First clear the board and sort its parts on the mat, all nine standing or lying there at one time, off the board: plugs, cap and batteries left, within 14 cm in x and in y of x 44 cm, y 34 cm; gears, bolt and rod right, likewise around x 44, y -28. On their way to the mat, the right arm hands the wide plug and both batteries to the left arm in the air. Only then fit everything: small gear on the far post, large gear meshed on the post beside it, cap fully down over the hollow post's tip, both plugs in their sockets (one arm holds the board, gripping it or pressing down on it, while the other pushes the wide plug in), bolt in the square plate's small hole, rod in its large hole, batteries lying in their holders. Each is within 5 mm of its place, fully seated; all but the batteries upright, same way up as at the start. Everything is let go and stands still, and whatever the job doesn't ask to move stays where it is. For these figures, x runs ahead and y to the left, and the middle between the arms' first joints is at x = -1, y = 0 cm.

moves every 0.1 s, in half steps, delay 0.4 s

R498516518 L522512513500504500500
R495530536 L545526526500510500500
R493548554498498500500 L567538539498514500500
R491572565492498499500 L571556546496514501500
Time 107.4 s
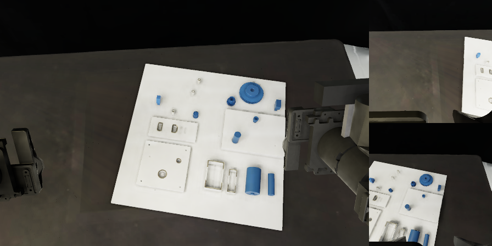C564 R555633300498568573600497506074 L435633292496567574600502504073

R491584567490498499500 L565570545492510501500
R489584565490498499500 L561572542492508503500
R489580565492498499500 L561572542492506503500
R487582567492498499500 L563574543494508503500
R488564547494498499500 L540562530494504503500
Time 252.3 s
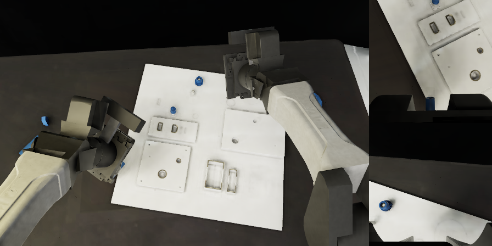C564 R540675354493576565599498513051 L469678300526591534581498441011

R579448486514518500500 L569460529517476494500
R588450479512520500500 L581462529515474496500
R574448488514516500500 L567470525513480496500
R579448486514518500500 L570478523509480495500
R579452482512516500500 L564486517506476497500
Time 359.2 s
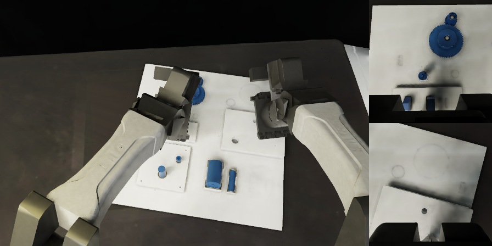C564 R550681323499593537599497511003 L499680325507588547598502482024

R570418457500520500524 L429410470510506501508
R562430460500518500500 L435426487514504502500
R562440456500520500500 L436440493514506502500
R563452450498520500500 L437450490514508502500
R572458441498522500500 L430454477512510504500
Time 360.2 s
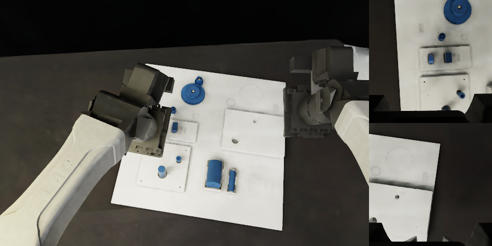C564 R567667317504593535600497494040 L483667307508594533597500477040

R537462465500512500500 L458456511520508503500
R527466465500510500500 L464460515520506503500
R521468466500510500500 L469462518520506503500
R520466468502508500500 L469462518522506503500
R520466468502508498500 L471462520522504503500
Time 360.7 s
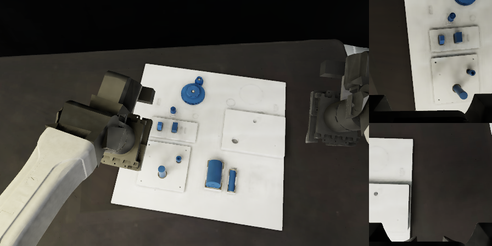C564 R576665313508593535599497485040 L475665300510595530596498473040

R520466470502508498500 L471462522522504503500
R518466472502508500500 L472462527522504503500
R518468472502508500500 L472464525522504503500
R516468472500508500500 L474466525522504503500
R511468475 L478466529524502503500
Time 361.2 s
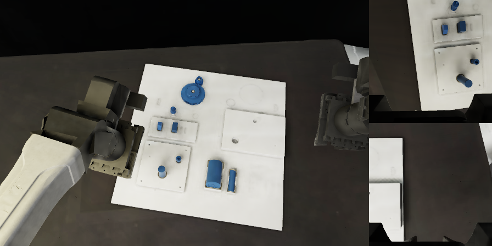C564 R579664311509594534598497482040 L472664296511596527596497471040

R505468476 L481464534524502503500
R505468480 L483464536526502503500
R505468480 L485464536526502503500
R505468480 L485464538526500503500
R506470485 L485466538526500503500
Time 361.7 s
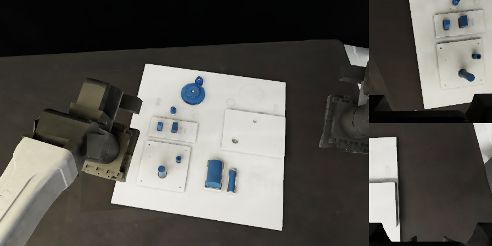C564 R581664310510594533598497480040 L470664294512596526595497470040

R503480490 L487470539524500503500
R503492496 L491478535520500503500
L494490531516500504500
L497496526512498504500
R501500504 L498498518508498503500
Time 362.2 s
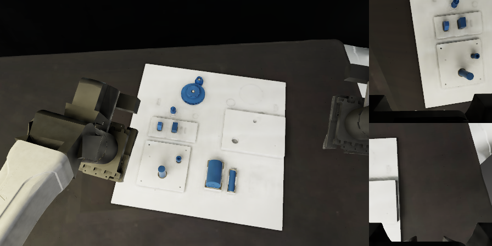C564 R582660307510593535598497478040 L469661295512595530595497469040

R501500506 L499500510
R501500506
R501500506
R501500506
R501500506
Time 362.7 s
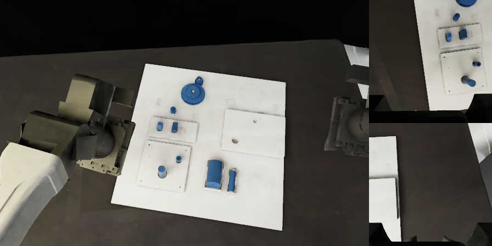C564 R582660307510594534598497478040 L468660299511593536595501469040

R501500506
R501500504
R501502504
hold
hold
hold
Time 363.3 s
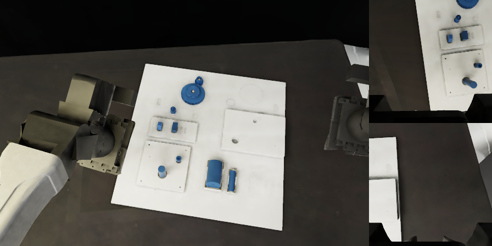C564 R582660307510594534598498478040 L468660299510592537595501469040

R476506497498498500500
R452508494496498499500
R425512486492498501500
R404516479490496503500
R405518469487498504500
R411520460483500504510
R414520452482502502510
R412520452482502502506
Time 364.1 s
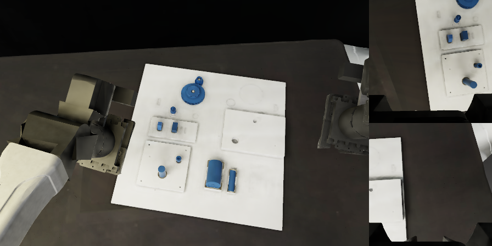C564 R574660308510593534598497479040 L468660299510592537595501469040

R408524449480502501500
R408526447477502503500
R412528448478502501500
R414530450476502501500
R414532452476502501500
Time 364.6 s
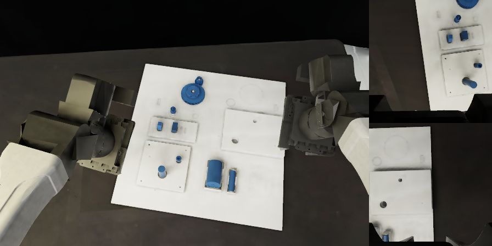C564 R556661306507595531598498481050 L468660299510592537595501469040

R415528458478502501500
R416520463482502500500
R424514468484502500500
R434514469486502500500
R447514471486502500500
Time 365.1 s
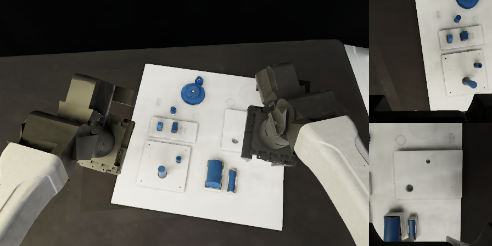C564 R539664300505597522598498483050 L468660299510592537595501469040

R465514473486502498500
R469512476486502498500
R471512476488500498500
R471512474488498498500
R473512474488498498500
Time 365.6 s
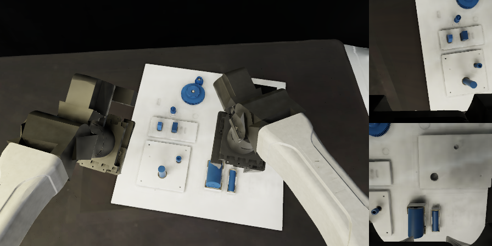C564 R526665298504598518598499482050 L468660299510592537595501469040

R475510476488498498500
R477510477490498499500
R477512477490498499500
R479512475490496499500
R485512478490496499500
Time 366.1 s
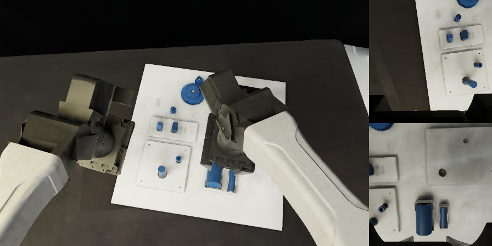C564 R522666297504599516598499481050 L468660299510593536595501469040

R490510481490498499500
R492508481490498499500
R492508481490498499500
R492510481490496499500
R494510483492496499500
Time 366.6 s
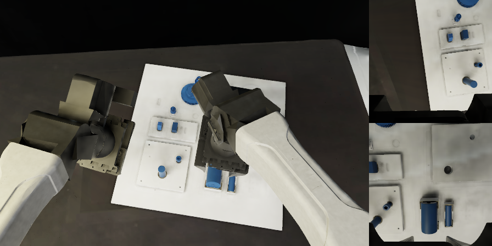C564 R520666296504599515598499481050 L468660299510593536595501469040

R494506487494498499500
R497502494
R499500496
hold
hold
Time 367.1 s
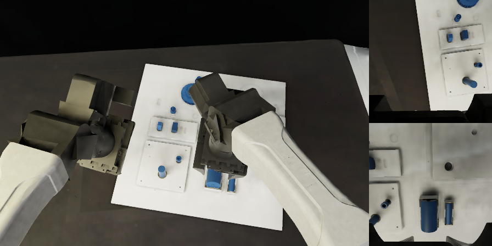C564 R519667295506599512598497482050 L468660299510593536595501469040

hold
R498510514
R501518526
R501530536
R501534536
R501524534503498504500
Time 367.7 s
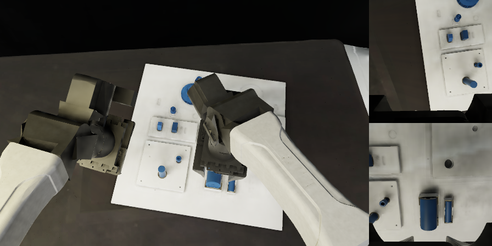C564 R519667294506599511598496482050 L468660299510593536595501469040

R504522533507498505500
R504520531509498505500
R502516527509498505500
R505522521507498505500
R508528515
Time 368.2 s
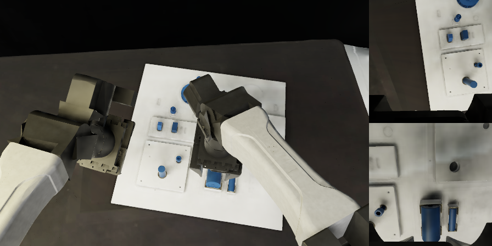C564 R518673296508599507598494482050 L468660299510593536595501469040

R511530512
R511530508
R511528508
R511528506
R513528506
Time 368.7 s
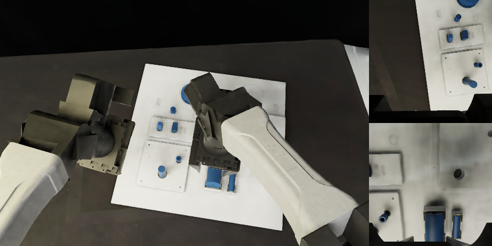C564 R517675298505599511598497483050 L468660299510593536595501469040

R513524506
R511520508
R511518508
R511516508
R513516506
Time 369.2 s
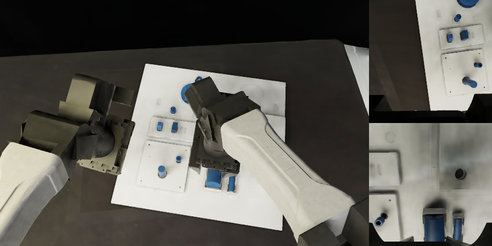C564 R518677298505599510598497483050 L468660299510593536595501469040

R513516506
R511512506
R505504507
R499502504
hold
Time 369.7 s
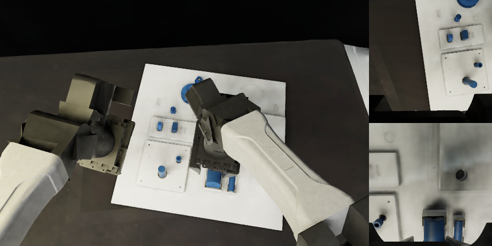C564 R518679298505599511598497483050 L468660299510593536595501469040

hold
hold
hold
hold
R500498498500500498472
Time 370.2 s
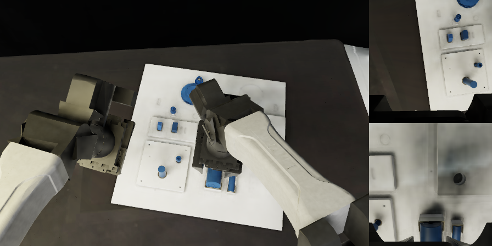C564 R519680299504599512599498483050 L468660299510593536595501469040

R500498498500500498472
R500498498500500498485
R498498500500502500495
R498498500500502500494
R498498500500500500494
R500492500502500498504
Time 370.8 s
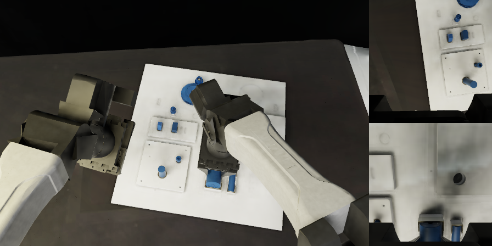C564 R519680299505599512599497484029 L468660299510593536595501469040

R500486500506500499500
R500480500510500497500
R500474500514502498500
R502470502519502496500
R502468502523500497500
R500466502525500495500
R500464502527500498500
R500464502527500498500
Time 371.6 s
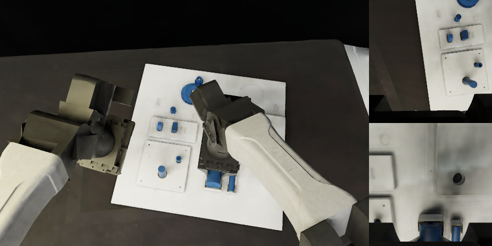C564 R519679299505599514599498483029 L468660299510593536595501469040

R500466502527500498500
R500470502521500497500
R497474504514502498500
R497476504510502499500
R499478504508502499500
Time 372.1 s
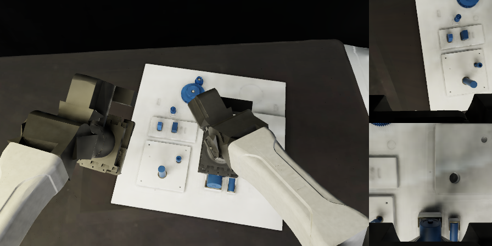C564 R520678299506597525599498484029 L468660299510593536595501469040

R499478504508502499500
R499478504508502499500
R499480504508502501500
R501484504506502501500
R502492502
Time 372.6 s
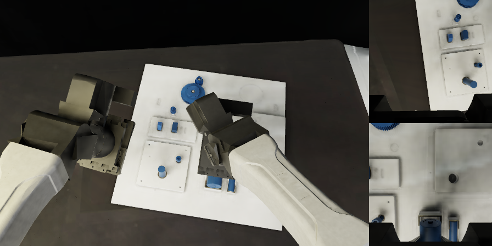C564 R520677299508595529599497484029 L468660299510593536595501469040

hold
hold
hold
hold
hold
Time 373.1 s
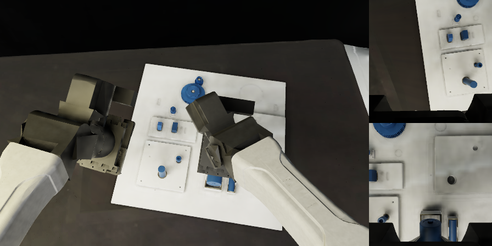C564 R519674300507594532598498483029 L468660299510593536595501469040

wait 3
R500506500
R500508502
R500510502
R497512504
R497516504
R497516506
R497518506
R497518506
R497520504
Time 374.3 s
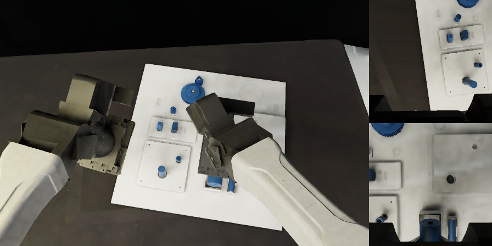C564 R520674299508594532598498483029 L468660299510593536595501469040

R498520502
R498520502
R497520504
R497522504
R497522504
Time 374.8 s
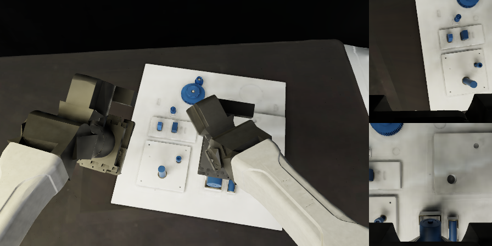C564 R520676299508594532598498483029 L468660299510593536595501469040

R497520504
R497516504
R497514504
R498514502
R498514502
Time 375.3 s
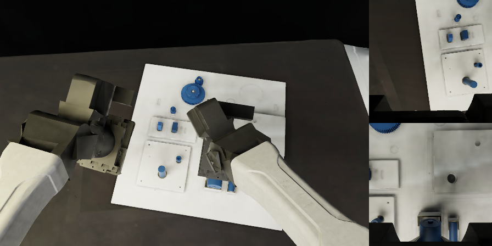C564 R520677299507594533598498483029 L468660299510593536595501469040

R500514500
R500510500
R500502500
R500500500
hold
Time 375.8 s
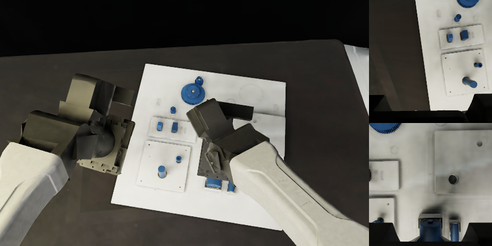C564 R520679299508594532598498483029 L468660299510593536595501469040

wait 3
R500498500
R500496500500498500514
R500494500500498500514
R500492500500498500511
R500488500
R500470500
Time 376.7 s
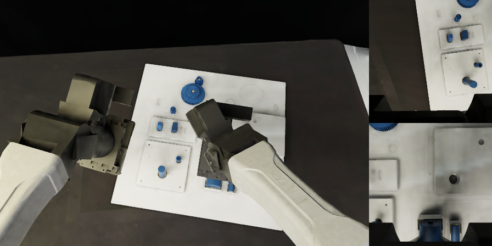C564 R520679299508594532598498483031 L468660299510593536595501469040

R500452500
R506414501
R510382501
R538388501502496500500
R568406493500492500500
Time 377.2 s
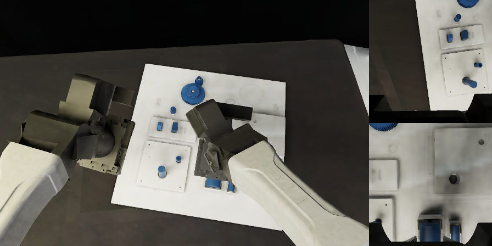C564 R520679299508595532598498483041 L468660299510593536595501469040

R590428488498492498500
R600446491498490498500
R596458491500486500500
R593468486500484500500
R593474486500482500500
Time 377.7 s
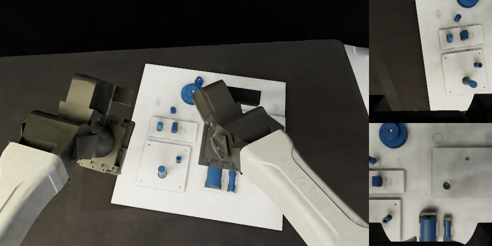C564 R526666302508594534598497483041 L468660299510593536595501469040

R590476494502482500500
R587474500504482503500
R582474503508482503500
R572472504510482503500
R558472504510482503500
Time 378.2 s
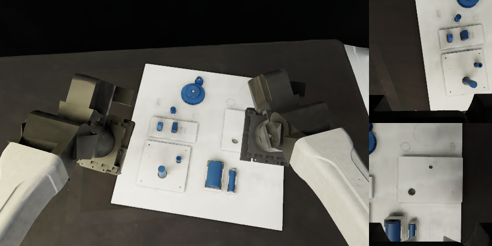C564 R545663302509594532599495486041 L468660299510593536595501469040

R546470504510484501500
R532472504510486501500
R528472504510488503500
R524472503510490503500
R524472503510492503500
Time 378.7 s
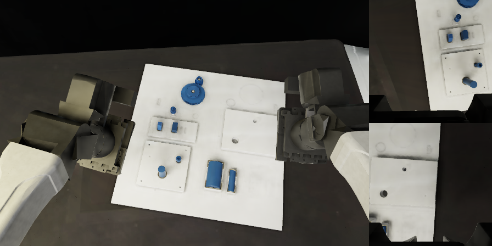C564 R559664303508595531599495491041 L468660299510593536595501469040

R522472505510494501500
R520472505510494501500
R521470507510494501500
R521472507510494503500
R515470506510496503500
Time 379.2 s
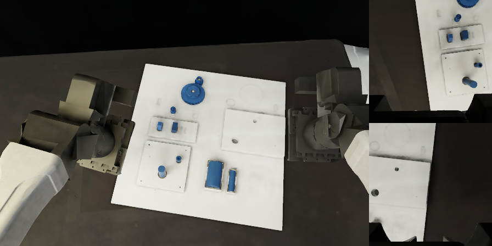C564 R564663303506595532600495495041 L468660299510593536595501469040

R509470507510496503500
R503470506510496501500
R503470506510496501500
R503470506510496501500
R503470506510496501500
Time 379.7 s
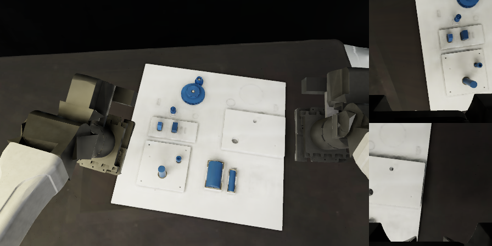C564 R567663303506595532600496496041 L468660299510593536595501469040

R503472506510498501500
R503474506510500501500
R501482506506500501500
R501490506
R499498504
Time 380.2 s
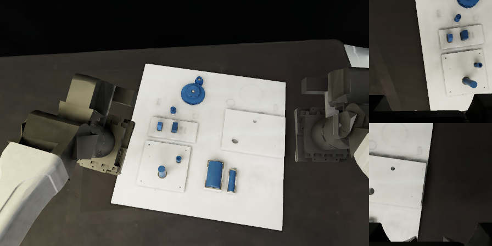C564 R567662303505594533600496498041 L468660299510593536595501469040

hold
R500506498
R500506498
R500504498
R500504498
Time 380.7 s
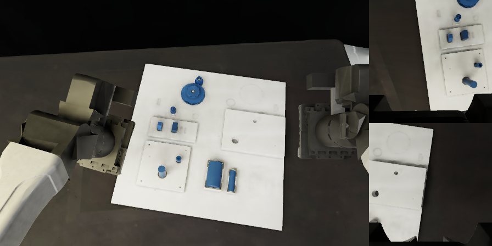C564 R567659304504593537600496498041 L468660299510593536595501469040

R500504498
R500504498
R500504498
R500504498
R500504498
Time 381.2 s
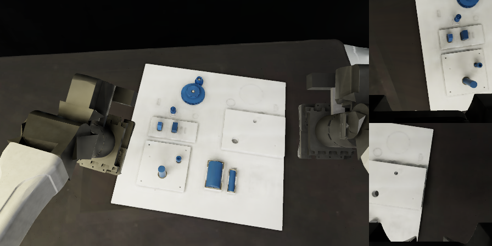C564 R567659304504593537600496498041 L468660299510593536595501469040

R500504498
R500504498
R500504498
R500504498
R500504498
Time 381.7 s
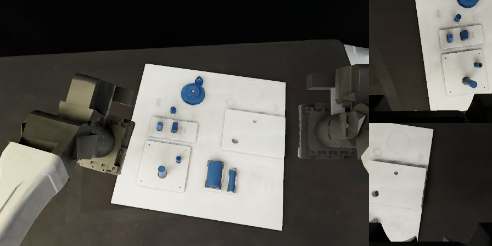C564 R567659304504593537600496498041 L468660299510593536595501469040

R500504498
R500504498
R500504498
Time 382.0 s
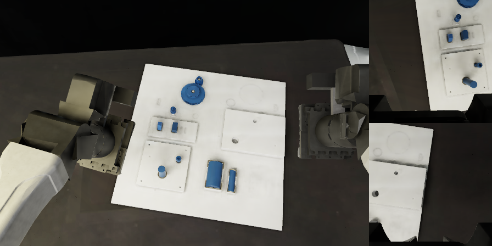C564 R567659304504593537600496498041 L468660299510593536595501469040

R500504498
done
